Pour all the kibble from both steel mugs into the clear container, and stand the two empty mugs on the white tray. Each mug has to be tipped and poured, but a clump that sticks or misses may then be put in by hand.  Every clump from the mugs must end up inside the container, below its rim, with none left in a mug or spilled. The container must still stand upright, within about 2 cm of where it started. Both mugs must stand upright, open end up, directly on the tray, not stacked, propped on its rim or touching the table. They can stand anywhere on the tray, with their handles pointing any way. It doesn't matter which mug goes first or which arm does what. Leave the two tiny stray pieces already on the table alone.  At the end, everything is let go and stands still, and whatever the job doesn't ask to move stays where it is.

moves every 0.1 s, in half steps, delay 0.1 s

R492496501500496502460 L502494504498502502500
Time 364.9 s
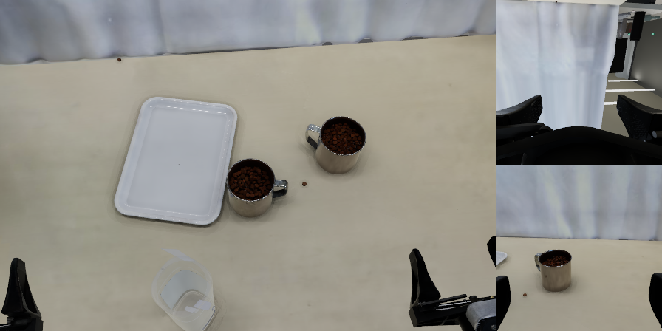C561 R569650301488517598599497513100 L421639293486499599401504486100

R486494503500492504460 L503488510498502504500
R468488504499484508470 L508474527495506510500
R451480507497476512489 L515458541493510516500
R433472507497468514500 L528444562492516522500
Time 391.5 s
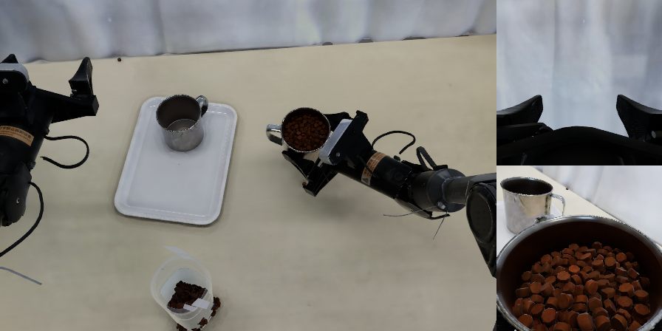C561 R521677363428534561556477579079 L434630364504517598400501504099

R440436476525476492490 L490504493
R438436472527474492490 L490504493
R434436467529472492490 L490504493
R442440470527476492490 L490504493
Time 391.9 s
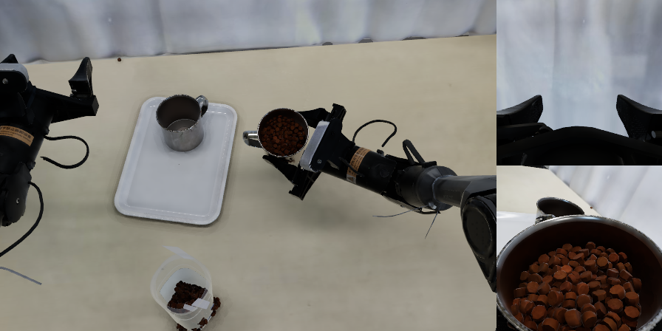C561 R511671358422532553543465583079 L434630364504517598400501504099

R440438466529476492490 L492502493
R439436462529474492490 L496502496
R444442466526476494490 L498502496
R443442460528476494490 L498504498
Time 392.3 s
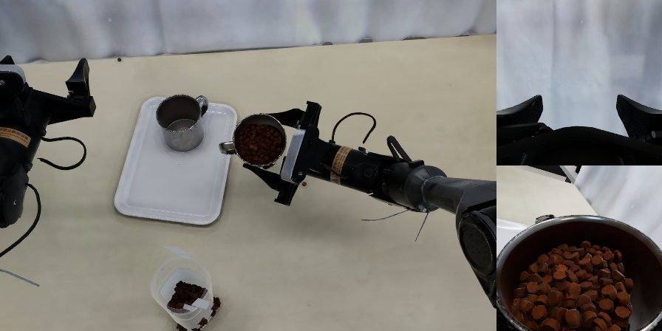C561 R501666352416530545529453584079 L433630363504517598400501503099

R441442454530474494490 L498504498
R449446460526478494490
R447444454528476494490
R445444450530476494490
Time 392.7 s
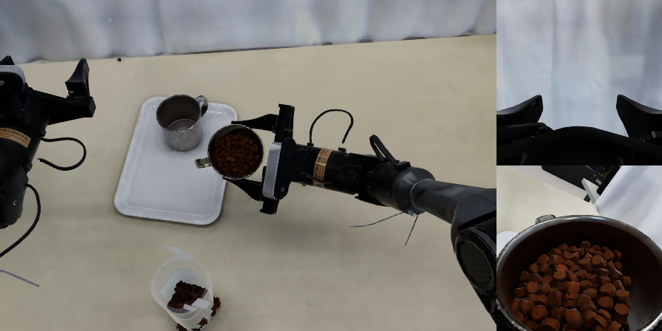C561 R492661345412529537515443581079 L433630363503517598400501503099

R453448455528478496490
R452448448528476496490
R450446444530476496490
R457450451526478498490
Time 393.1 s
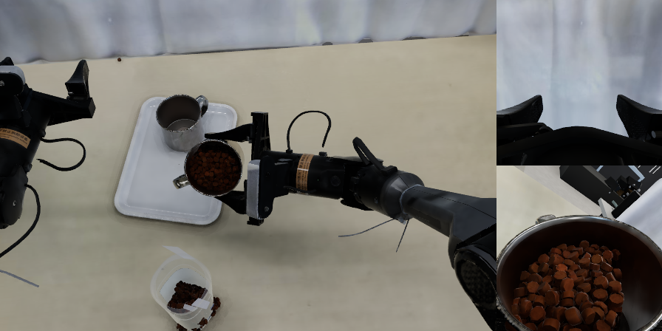C561 R484657337409529529502433574079 L433630363503518598400501503099

R460452447528478498490
R464454447526480500490
R467456452524482500490
R478460466518488501490
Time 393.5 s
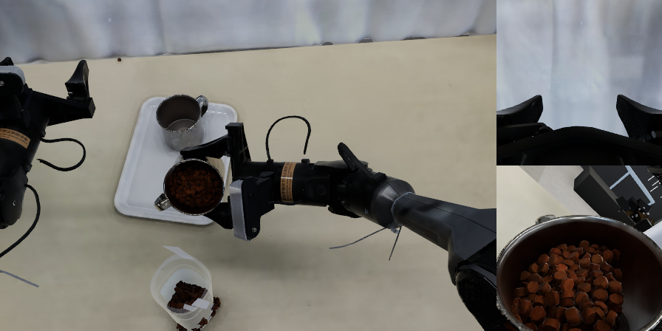C561 R478654328406529520491424565079 L433630363503518598400501503099

R484466471516492501490
R486468475514492501490
R488470475514494501490
R490472475512494503490
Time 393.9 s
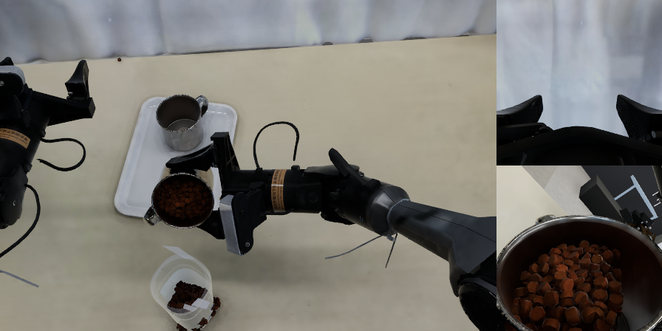C561 R475653324406529517487421560079 L433630363503518598400501503099

R492472477510494503490
R497476484508496503490
R499480484506498502490
R499482482506498502490
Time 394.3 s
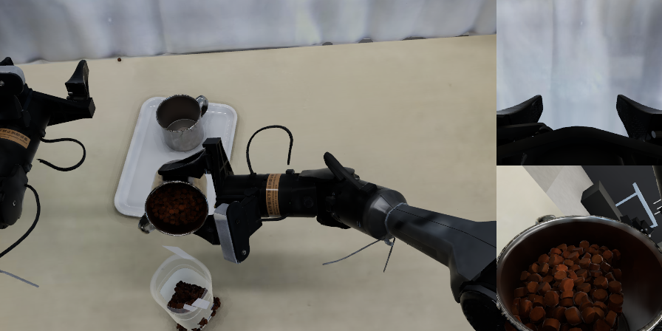C561 R473652321405528515485419557079 L433630363503518598400501503099

R499484480506498502490
R499482484
R501480492
R502480496
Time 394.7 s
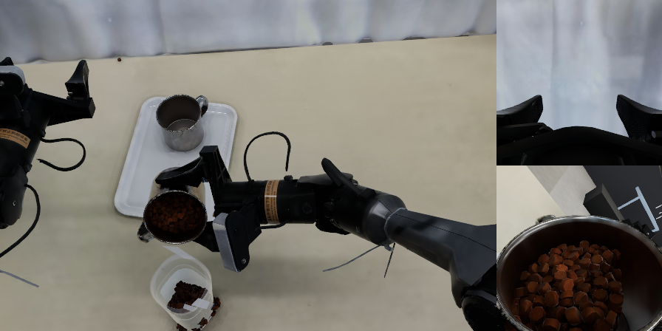C561 R473653318405529514483418554079 L433630363503518598400501503099

R504480498
R504478498
R502478498
R502478498
R502478498
R502478498
R502478498
R502478498
R502478498
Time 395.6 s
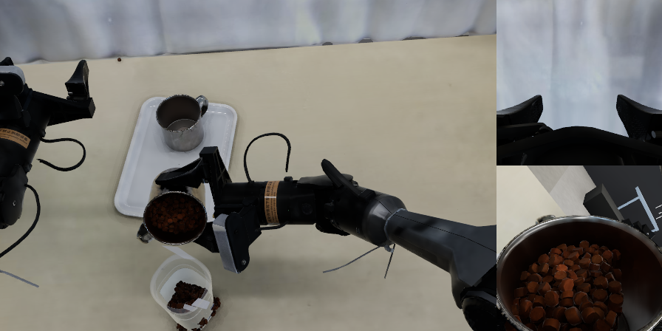C561 R473652318405528514483418554079 L433630363503518598400501503099

R502482498
R502490498
hold
hold
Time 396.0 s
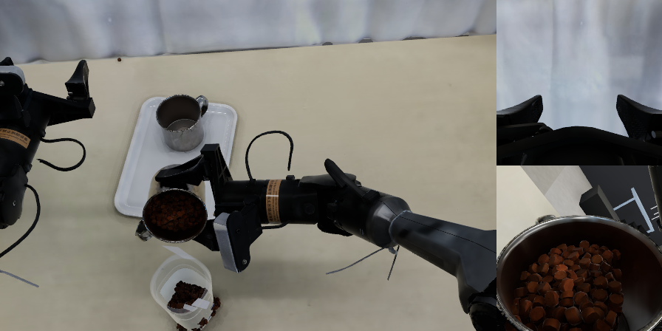C561 R473650318405527515485417553079 L433630363503518598400501503099

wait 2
R498496498504498498490
R498496498510496499490
R494494494522490496490
R493492489534484494490
R489488483542480495490
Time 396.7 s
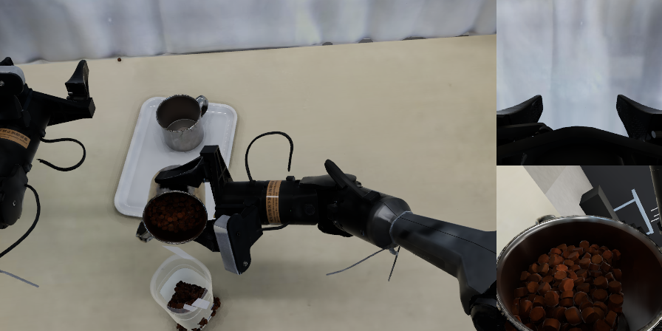C561 R473650317405528514482414547079 L433630363503518598400501503099

R487482481546478495490
R487480481548478497490
R487480481550478500490
R489482481550480500490
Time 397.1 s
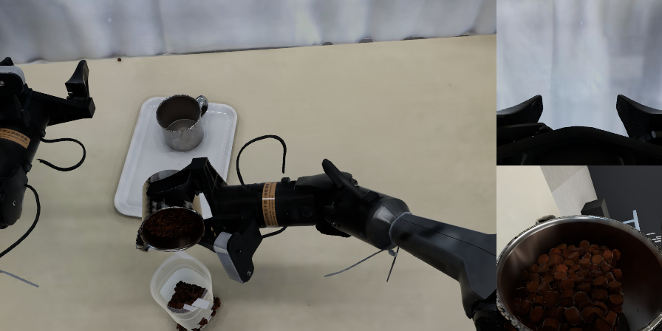C561 R472649313404528510475406524079 L433630363503518598400501503099

R489482479552480502490
R491484479552480504490
R491488479552482504490
R493492479548484505490
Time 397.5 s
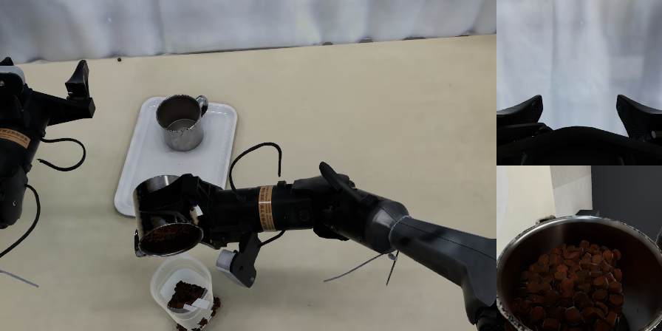C561 R471648310404526507474403498079 L433630363503518598400501503099

R496494478546484507490
R497496480539486509490
R497496484533488508490
R499496486526492508490
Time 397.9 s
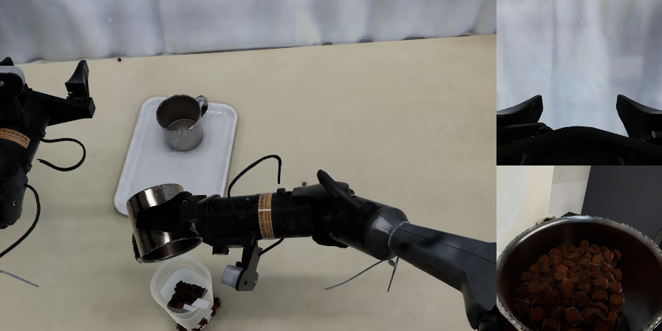C561 R470648306402521505478407471079 L433630363503518598400501503099

R499496488522492506490
R499496490518494505490
R499494490518494505490
R499494490516494507490
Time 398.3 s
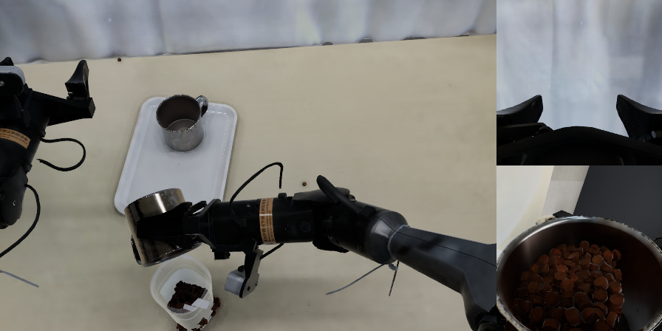C561 R471649305402519504481410461079 L433630363503518598400501503099

R499494488516494507490
R499492488516492507490
R499494488516492507490
R499494488516492507490
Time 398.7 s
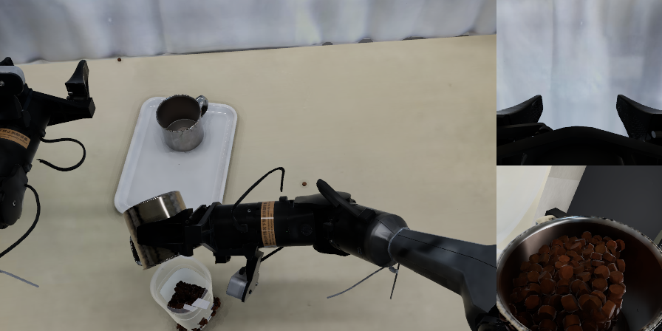C561 R471648303401516503485413453079 L433630363503518598400501503099

R501496488514494507490
R501498490514494507490
R501498490514494507490
R501500488514494507490
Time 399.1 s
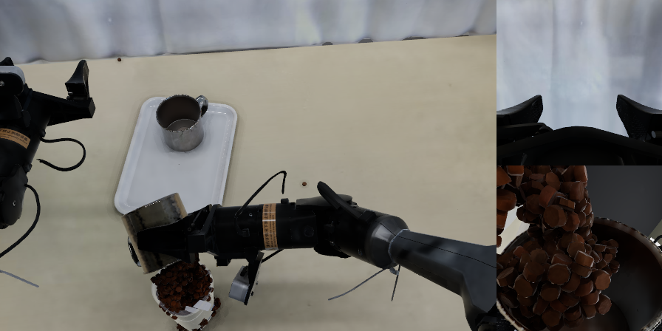C561 R471647302401513501489416446079 L433630363503518598400501503099

R501504488514494505490
R503506488516494505490
R503508488520492505490
R503510488518492505490
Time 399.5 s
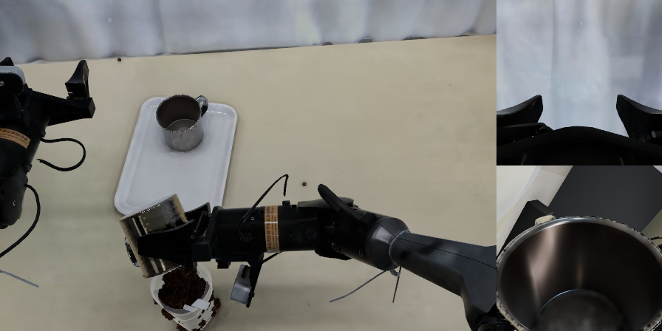C561 R471646300400507499495422438079 L433630363503518598400501503099

R501512490514494505490
R500516494506496502490
R500520498
R500522500
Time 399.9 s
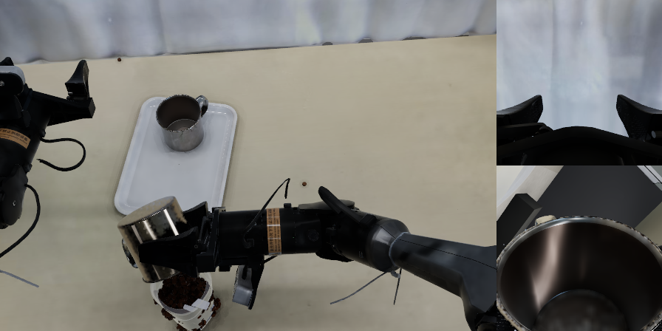C561 R471645299400504497499427432079 L433630363503518598400501503099

R500522500
R500522500
R500522500
R500518500
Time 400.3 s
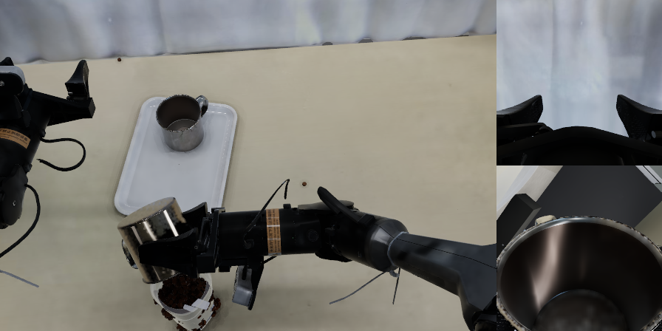C561 R471646299400504497499426432079 L433630363503518598400501503099

R500512500
R500506498
hold
hold
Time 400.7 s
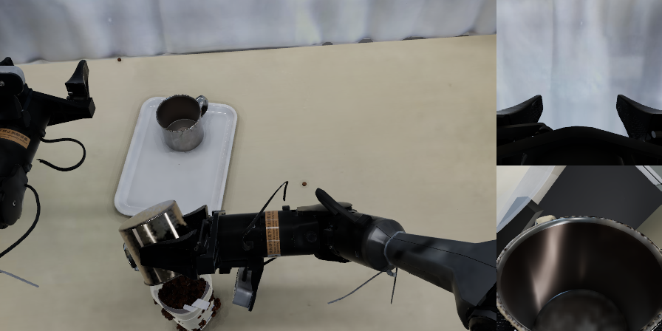C561 R471647299400505496499426433079 L433630363503518598400501503099

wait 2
R500496504494502498490
R499494508488504493490
R503484518472512492490
R504472530461518489490
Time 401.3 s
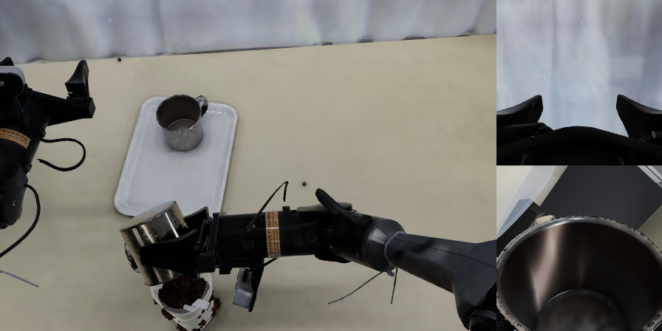C561 R471648299400507497497423437079 L433630363503518598400501503099

R509454541452524495490
R511446545448528500490
R516446551447530508490
R518448555447532512490
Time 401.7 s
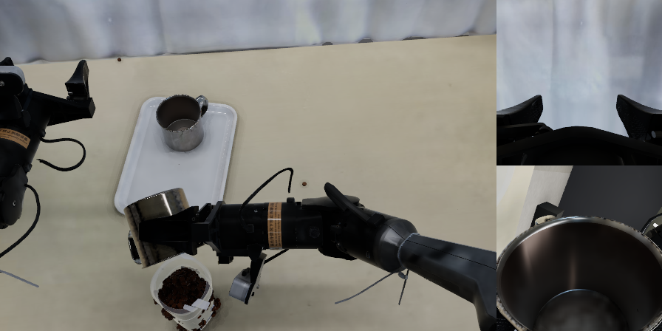C561 R472642304401511508487408464079 L433630363503518598400501503099

R518450559447534516490
R516452559445532518490
R514460561444532522490
R514466561446530524490
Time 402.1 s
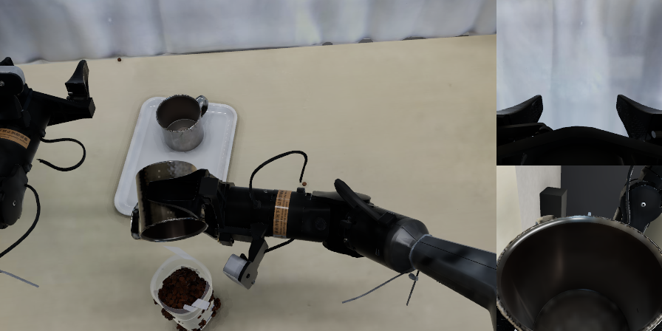C561 R474637312403508522491400496079 L433630363503518598400501503099

R509472565446530524490
R507480565446528524490
R503494568444528524490
R501504568442526524490
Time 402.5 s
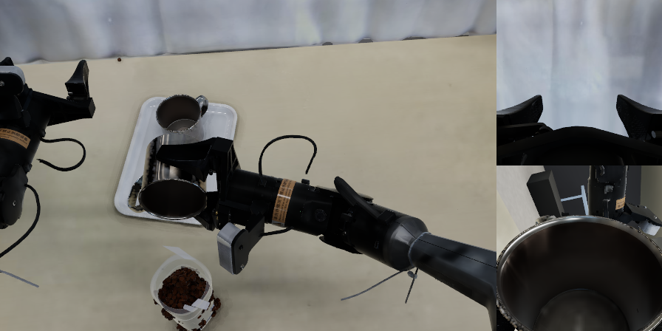C561 R475635321406504535505403525079 L433630363503518598400501503099

R497512570442526524490
R493518568444526524490
R489526565444526524490
R488534563444524524490
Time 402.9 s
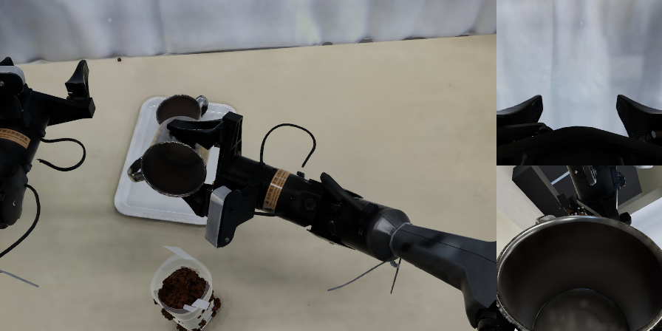C561 R475639333412506547522417552079 L433630363503518598400501503099

R484544559442522526490
R480552557442522526490
R476562554444524524490
R474568552444524522490
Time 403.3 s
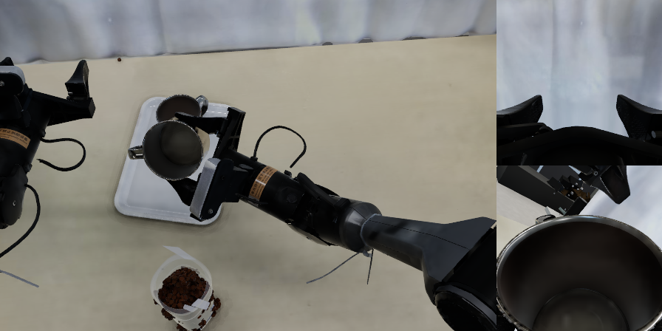C561 R473650342418512556540441570079 L433630363503518598400501503099

R471580548444524522490
R469590544442524522490
R467604536444524522490
R468614530444524520490
